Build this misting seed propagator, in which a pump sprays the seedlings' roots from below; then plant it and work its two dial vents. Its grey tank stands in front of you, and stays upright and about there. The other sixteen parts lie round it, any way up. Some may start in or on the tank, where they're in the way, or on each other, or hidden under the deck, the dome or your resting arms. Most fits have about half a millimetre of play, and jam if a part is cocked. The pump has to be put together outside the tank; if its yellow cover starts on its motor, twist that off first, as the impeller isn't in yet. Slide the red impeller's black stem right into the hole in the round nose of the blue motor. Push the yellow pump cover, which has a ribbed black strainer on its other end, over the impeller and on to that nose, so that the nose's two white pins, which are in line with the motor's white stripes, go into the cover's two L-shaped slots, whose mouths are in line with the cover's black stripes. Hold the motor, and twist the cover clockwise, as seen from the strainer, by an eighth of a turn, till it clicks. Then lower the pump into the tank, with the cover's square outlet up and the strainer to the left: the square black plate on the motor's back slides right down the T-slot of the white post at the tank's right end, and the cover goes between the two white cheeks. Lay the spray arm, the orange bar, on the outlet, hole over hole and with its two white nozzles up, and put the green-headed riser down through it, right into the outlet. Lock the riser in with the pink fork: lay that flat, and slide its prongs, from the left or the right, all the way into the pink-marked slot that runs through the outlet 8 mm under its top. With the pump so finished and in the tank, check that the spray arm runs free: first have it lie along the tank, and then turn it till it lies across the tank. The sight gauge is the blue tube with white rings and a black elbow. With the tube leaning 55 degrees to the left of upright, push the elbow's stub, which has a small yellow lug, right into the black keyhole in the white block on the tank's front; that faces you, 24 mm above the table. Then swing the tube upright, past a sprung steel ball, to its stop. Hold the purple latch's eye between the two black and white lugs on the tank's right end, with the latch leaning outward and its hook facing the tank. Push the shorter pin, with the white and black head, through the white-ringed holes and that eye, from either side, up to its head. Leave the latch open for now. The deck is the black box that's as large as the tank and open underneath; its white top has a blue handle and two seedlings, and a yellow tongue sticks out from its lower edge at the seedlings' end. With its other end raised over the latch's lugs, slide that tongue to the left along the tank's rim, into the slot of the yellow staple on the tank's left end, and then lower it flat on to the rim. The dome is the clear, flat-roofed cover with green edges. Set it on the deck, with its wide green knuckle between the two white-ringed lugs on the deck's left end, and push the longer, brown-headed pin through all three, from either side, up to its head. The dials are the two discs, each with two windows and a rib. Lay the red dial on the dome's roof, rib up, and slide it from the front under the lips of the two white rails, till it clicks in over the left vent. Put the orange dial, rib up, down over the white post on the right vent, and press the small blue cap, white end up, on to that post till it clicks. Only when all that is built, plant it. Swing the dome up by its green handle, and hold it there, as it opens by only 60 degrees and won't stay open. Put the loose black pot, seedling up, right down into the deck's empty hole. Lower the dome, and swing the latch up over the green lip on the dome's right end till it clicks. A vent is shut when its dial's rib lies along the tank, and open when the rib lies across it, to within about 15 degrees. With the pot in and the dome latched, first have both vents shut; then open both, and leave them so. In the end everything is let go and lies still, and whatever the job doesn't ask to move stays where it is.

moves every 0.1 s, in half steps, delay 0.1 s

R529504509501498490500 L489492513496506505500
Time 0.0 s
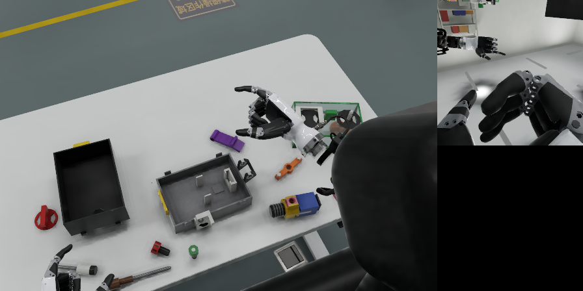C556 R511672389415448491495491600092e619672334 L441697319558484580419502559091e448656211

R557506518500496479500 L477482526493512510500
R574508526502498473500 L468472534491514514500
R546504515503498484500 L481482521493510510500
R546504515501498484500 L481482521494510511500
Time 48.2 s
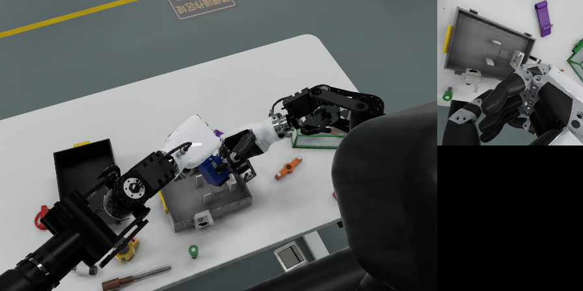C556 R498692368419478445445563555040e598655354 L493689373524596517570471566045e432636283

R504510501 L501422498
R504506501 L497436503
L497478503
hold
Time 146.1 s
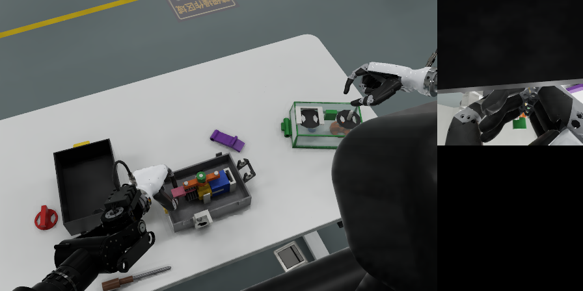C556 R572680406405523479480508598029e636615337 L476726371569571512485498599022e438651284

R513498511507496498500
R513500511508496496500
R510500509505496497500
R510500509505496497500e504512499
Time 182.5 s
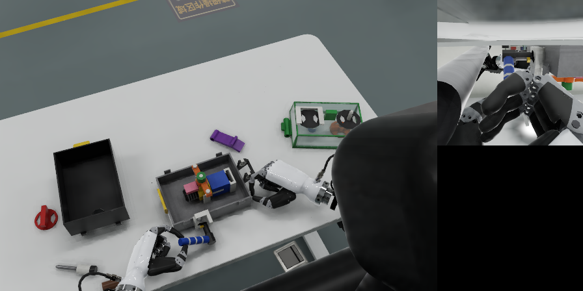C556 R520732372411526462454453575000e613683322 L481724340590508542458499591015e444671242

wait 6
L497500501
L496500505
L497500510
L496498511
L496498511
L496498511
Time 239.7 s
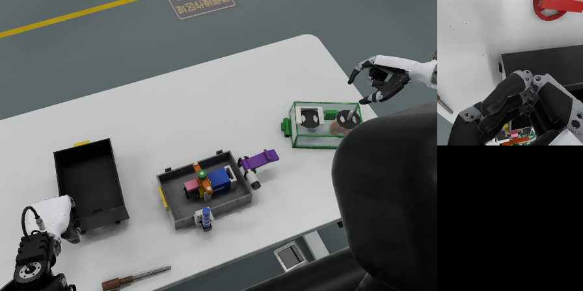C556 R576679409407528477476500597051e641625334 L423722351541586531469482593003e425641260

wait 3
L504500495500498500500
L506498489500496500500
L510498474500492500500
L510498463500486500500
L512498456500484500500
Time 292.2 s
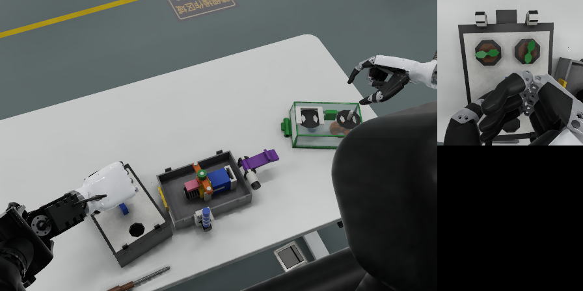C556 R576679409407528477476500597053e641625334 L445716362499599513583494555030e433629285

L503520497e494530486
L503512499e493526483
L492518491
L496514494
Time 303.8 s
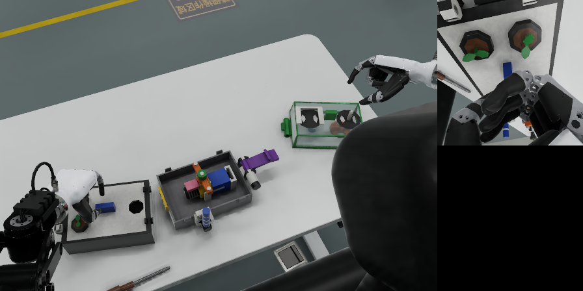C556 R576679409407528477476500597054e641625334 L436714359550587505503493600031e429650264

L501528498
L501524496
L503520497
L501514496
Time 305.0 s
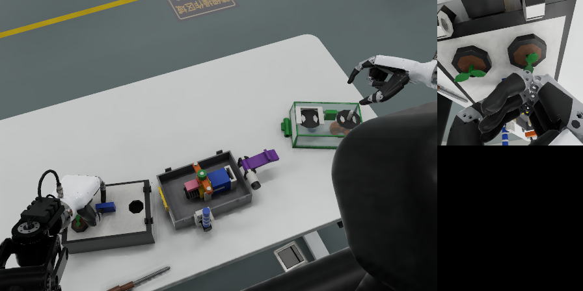C556 R576679409407528477476500597054e641625334 L436720359549587505503493600012e431653265

L503506497498502499492
L503506497498500499492
L503506497
L503506497
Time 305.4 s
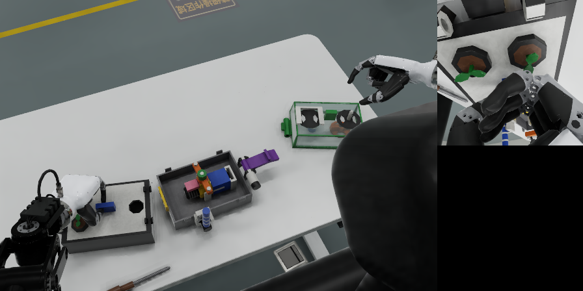C556 R576679409407528477476500597054e641625334 L436720359550587505503493600012e430652265

L501506496
L501506496
L501506496
L503506497
L503462497
L503420497
L521402513504496499492
L541414524505492497492
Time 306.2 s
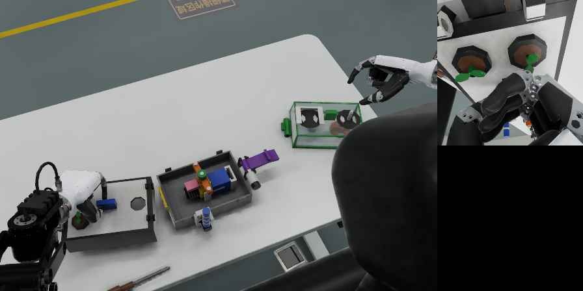C556 R576679409407528477476500597054e641625334 L438709360550586505501494600012e429650264

L564444523504494495492
L567460528504494493492
L567472526504496493491
L567470526504496493491
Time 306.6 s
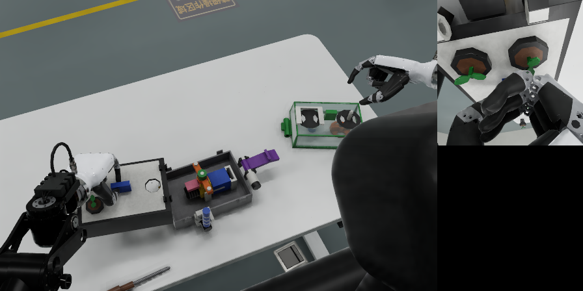C556 R576679409407528477476500597054e641625334 L451702364553584508496493600012e429650265

L569468528504494493491
L567470528504494493491
L569470527504494493491
L569468527504494493491
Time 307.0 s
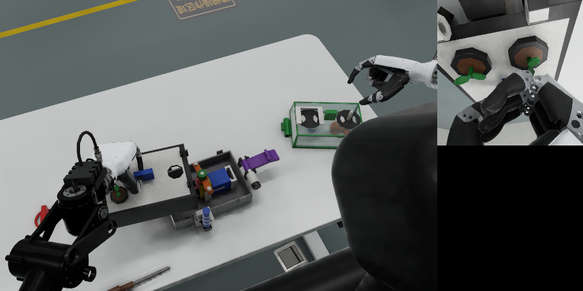C556 R576679409407528477476500597054e641625334 L463697368556582513489492599012e433654270

L569468527504494493491
L569470527504494493491
L571470527504494493491
L565470525502496492491
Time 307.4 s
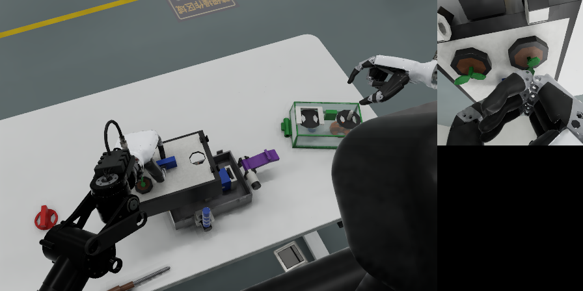C556 R576679409407528477476500597054e641625334 L475693373558579517483491598012e437657276

L544476519504498495491
L535480515503498497491
L531482514503496497491
L534480513504498495491
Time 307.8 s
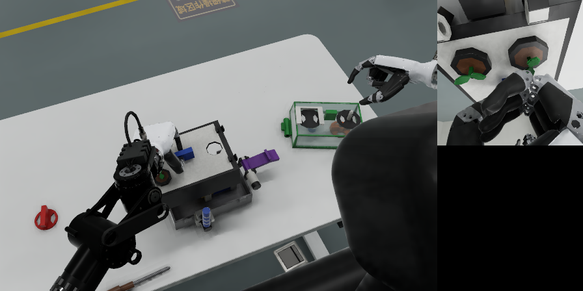C556 R576679409407528477476500597054e641625334 L483690376560578519481491598012e444661281

L528482511
L523492507501496498491e595584505
L531502502497498495491e589568505
L544510495497502491491
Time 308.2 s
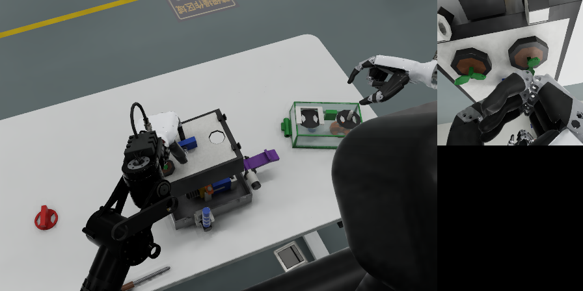C556 R576679409407528477476500597054e641625334 L486687377560577521478490597012e453669283

L522496503
L511494506
L515494505501498496491
L511494504
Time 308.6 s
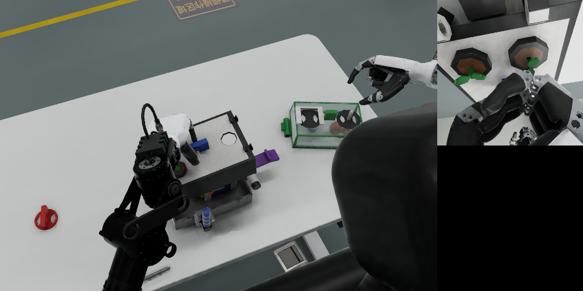C556 R576679409407528477476500597054e641625334 L489686378561576522478490597012e460673284

L512498502
L506498502
hold
hold
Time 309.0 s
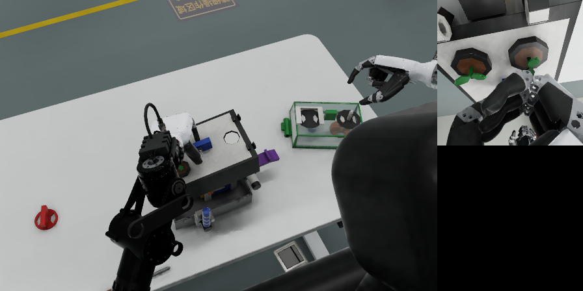C556 R576679409407528477476500597054e641625334 L490686378562575522477490597012e463675284

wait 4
L500522500501500498491
L500542500501500496491
L495550496499500496491
L492542498e479500481
L495534496501498498491e480498485
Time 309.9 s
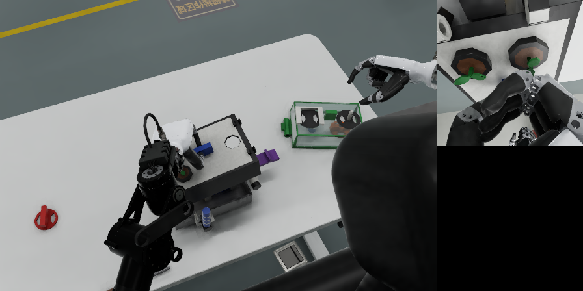C556 R576679409407528477476500597054e641625334 L491694379564573523478490597012e462676281

L492518498
L492516498
L498516499
L496516499501500498491
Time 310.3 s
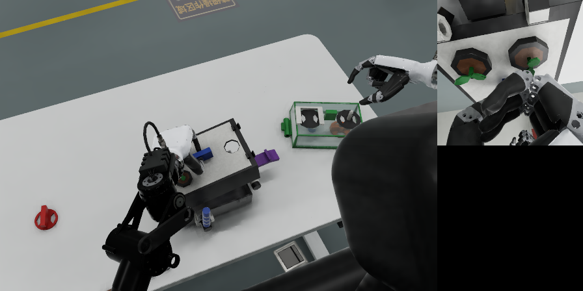C556 R576679409407528477476500597054e641625334 L490697378565573524477489597012e460676279

L498514499
L496514499
L498514499
L496512499
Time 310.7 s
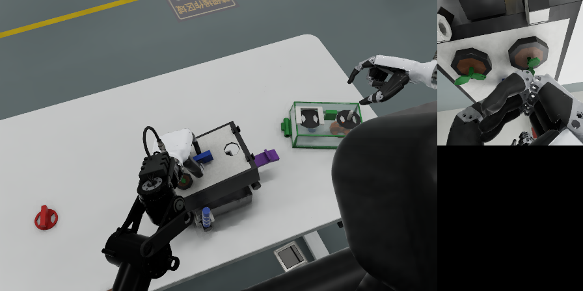C556 R576679409407528477476500597054e641625334 L490700379566572524477489597012e459676278

L496510499e486494498
L498506499e487492500
L493498502
L496498501
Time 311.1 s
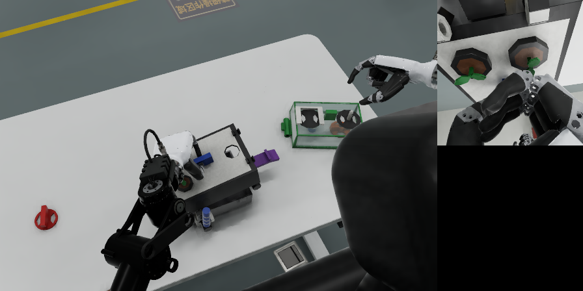C556 R576679409407528477476500597054e641625334 L490701378566572524477489597012e458676278

hold
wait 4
L500504500501498498492
L500508500
L500514500
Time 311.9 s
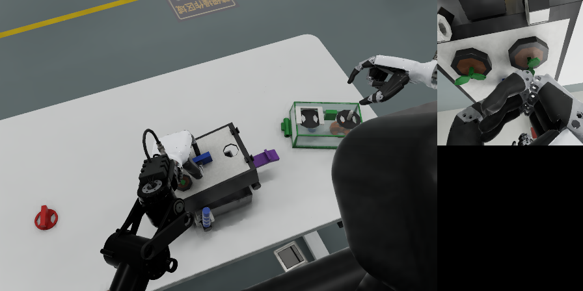C556 R576679409407528477476500597054e641625334 L490701379566571525476489596012e458676278

L502510501
L503510499
L503512499
L503516499e492496499
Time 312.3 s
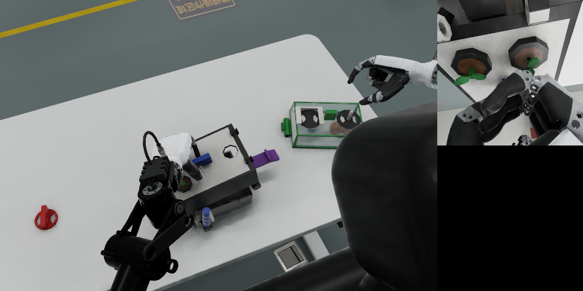C556 R576679409407528477476500597054e641625334 L490703379566571525476489596012e458676278

L502512501e489494501
L495504503
L496500501
hold
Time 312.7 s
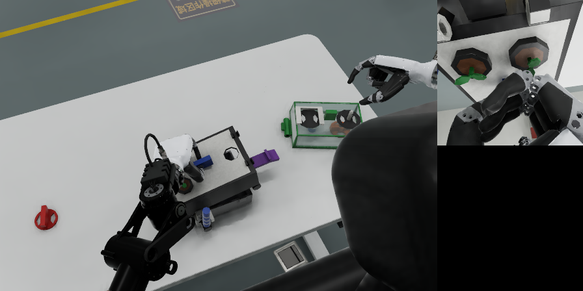C556 R576679409407528477476500597054e641625334 L490704379566571525476489596012e457675278

hold
L496502499
L490502497
L491504495
L491504495
L491504495
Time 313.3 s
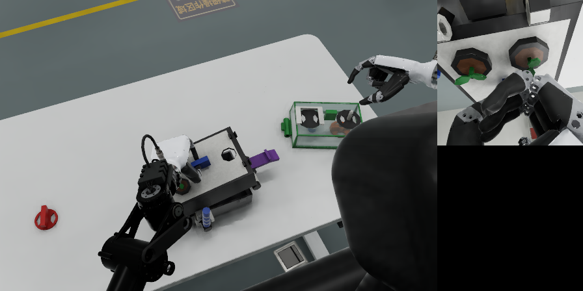C556 R576679409407528477476500597054e641625334 L489705378566571524476489596012e456675277

L490502497
L491502495
L491502495
L490502497
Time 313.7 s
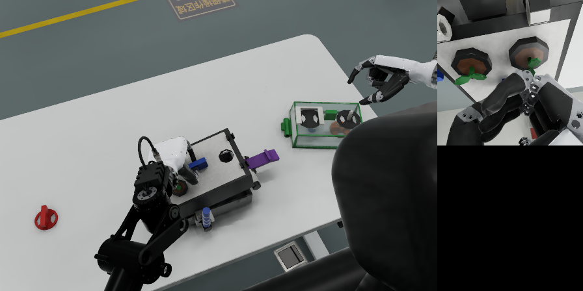C556 R576679409407528477476500597054e641625334 L487705377566571524476489596012e455675276

L494502498
hold
Le492494499
Le492494499
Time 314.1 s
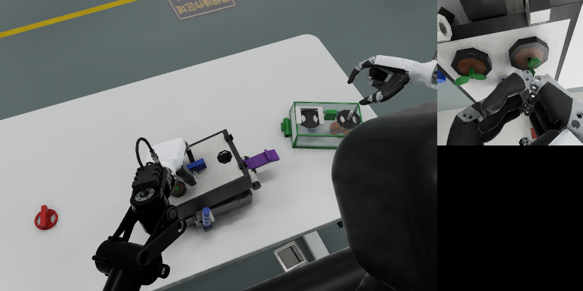C556 R576679409407528477476500597054e641625334 L487706377566571524476489596012e455675276

hold
hold
L504502501499500504491
L507506504498500508491
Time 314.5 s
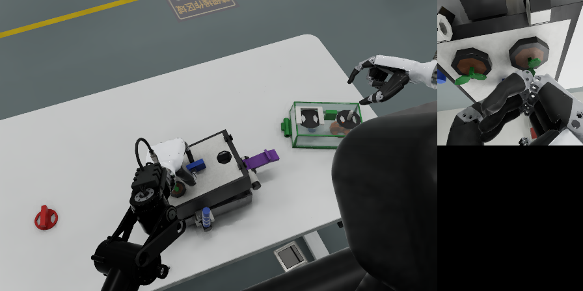C556 R576679409407528477476500597054e641625334 L487706377565572524476489596012e454674276

L507506504497500510492
L507506504498500508492
L509506505497500510492
L509506505497500510492
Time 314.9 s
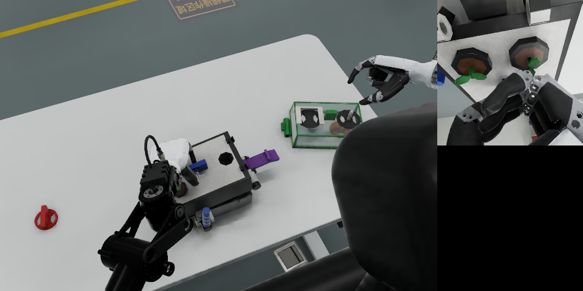C556 R576679409407528477476500597054e641625334 L488707378560576523476490597012e456674278

L510506503497500510492
L510508503497500510492
L507506504496500507492
L507506504496500505492
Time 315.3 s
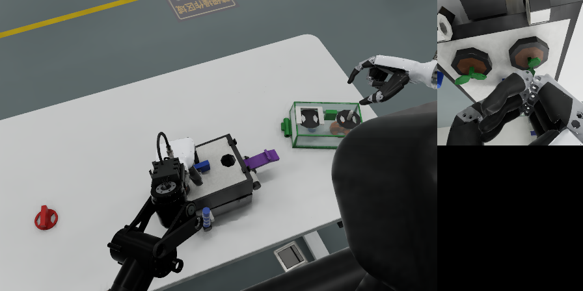C556 R576679409407528477476500597054e641625334 L489708378555581521477491597012e457674281

L508506502498500506492
L508506502498502506492
L506506502
L504504501
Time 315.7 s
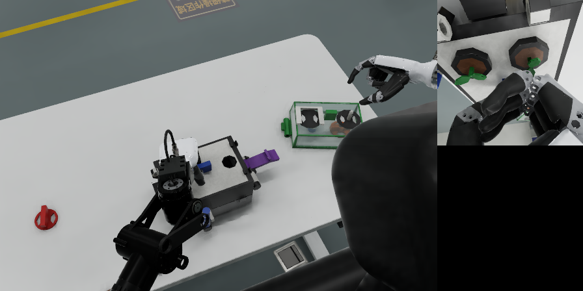C556 R576679409407528477476500597054e641625334 L490710379553583519478492597012e458673282

hold
hold
hold
hold
L500500500500500500528
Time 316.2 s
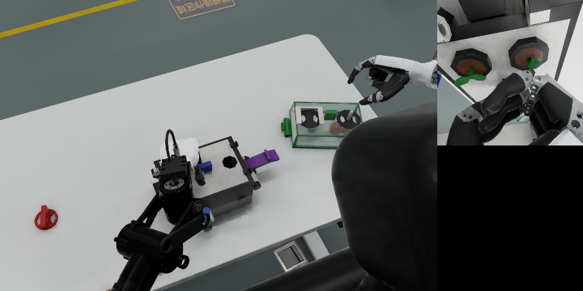C556 R576679409407528477476500597054e641625334 L490710379553583519478492597012e458673283

L496498499500500500528
L496498499500500500519
L497502497500500500505
L497462497
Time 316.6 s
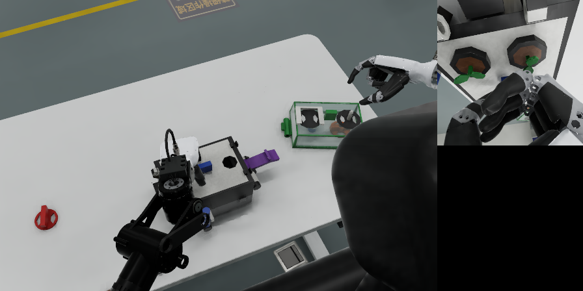C556 R576679409407528477476500597054e641625334 L490709379553582520478491597031e458673283

L495424496
L497440501
L508484501e513506504
L503504499
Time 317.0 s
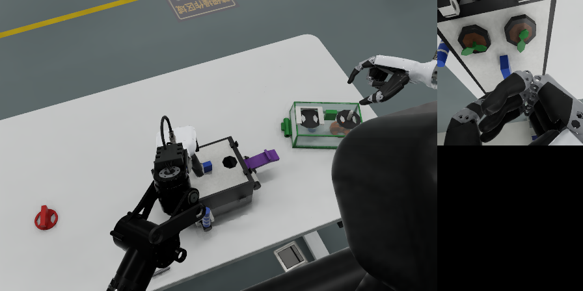C556 R576679409407528477476500597054e641625334 L490699379553582520478491597031e459673284

L503504497
L501504496
L499504497
hold
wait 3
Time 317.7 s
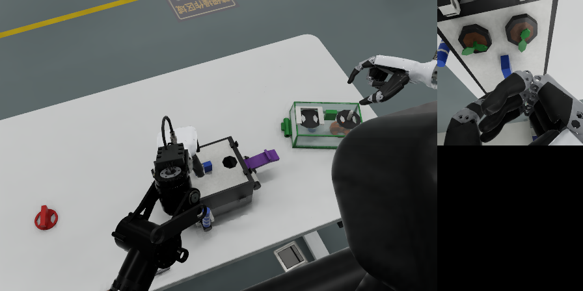C556 R576679409407528477476500597054e641625334 L490699379553583520478491597031e459673282

hold
R488482505499502510500 L475492486502496494500
R478464510498504520500 L448486473502494486500
R473456512496506524500 L429486465503492484500
R485474508498504514500 L451496476502494492500
R487474508498504514490 L455496475502494492500
